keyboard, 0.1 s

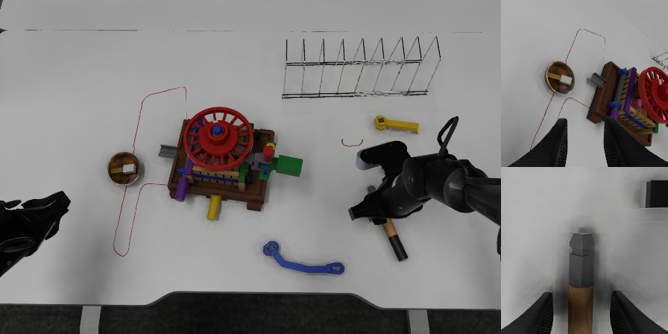R 239 836 296, -4 99 12, 95 1 30, 41. L -285 641 234, 26 63 73, 82 -55 18, 26. Camera 853, -1 91 42, 100 1 0

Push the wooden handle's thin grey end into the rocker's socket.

R> x4 L> x1
